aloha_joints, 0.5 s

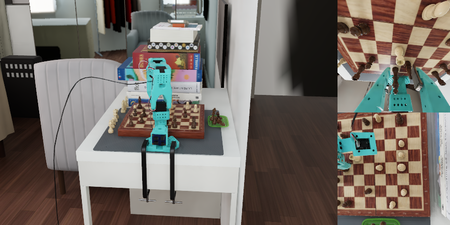R joints -15 -20 23 90 -93, 142 25 80, -3 -1 -100, 15 -99 0, 24. Camera -1045 -149 492, 93 11 -34, 12 -99 -1
[-0.256, -0.344, 0.401, 1.570, -1.624, 0.22]

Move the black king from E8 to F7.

[-0.388, -0.688, 0.642, 1.628, -1.991, 0.23]
